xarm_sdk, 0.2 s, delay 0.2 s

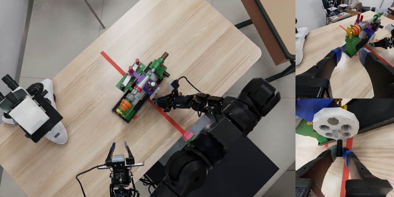R 266 -2 35, 68 54 -49, 12 -75 -65, 10. L 219 237 218, 75 -61 -25, -64 -77 0, 33. Camera 67 239 1402, 17 -16 -97, -69 -72 0
right.set_servo_cartesian([266.5, -1.7, 35.1, -127.0, -35.3, -28.2])
right.set_gripper_position(89)
left.set_servo_cartesian([218.7, 237.3, 217.8, -179.3, -75.4, -40.1])
left.set_gripper_position(283)

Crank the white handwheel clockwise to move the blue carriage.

right.set_servo_cartesian([272.2, -34.0, 28.0, -127.4, -35.3, -28.5])
right.set_gripper_position(31)
left.set_servo_cartesian([218.6, 237.3, 217.7, -179.3, -75.4, -40.1])
left.set_gripper_position(284)
